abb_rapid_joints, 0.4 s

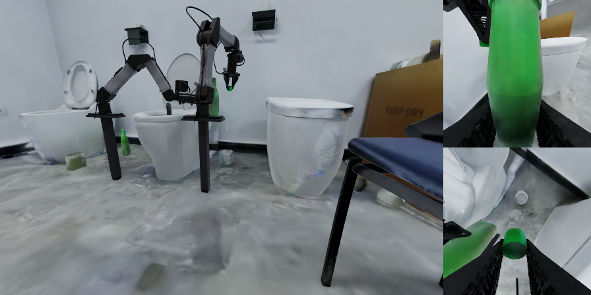R joints -16 99 91 -74 -11 -47, 341 -372 582, 18 14 -97, 52 -85 -2, 35. L joints -70 138 77 55 -5 11, 229 -275 496, 42 -90 -11, -90 -39 -19, 47. Camera -867 -641 527, 93 25 -28, 26 -97 0
T_ROB_R: MoveAbsJ [-16.1,98.8,91.4,-74.4,-10.6,-47.0], vmax, fine, tool0;
T_ROB_R: g_MoveTo 34.9;
T_ROB_L: MoveAbsJ [-69.8,138.0,76.8,55.3,-4.9,11.1], vmax, fine, tool0;
T_ROB_L: g_MoveTo 46.6;

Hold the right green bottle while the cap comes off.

T_ROB_R: MoveAbsJ [-12.7,106.7,89.9,-61.6,-7.6,-35.1], vmax, fine, tool0;
T_ROB_R: g_MoveTo 0.0;
T_ROB_L: MoveAbsJ [-67.7,126.7,68.9,54.2,-4.7,6.3], vmax, fine, tool0;
T_ROB_L: g_MoveTo 2.6;
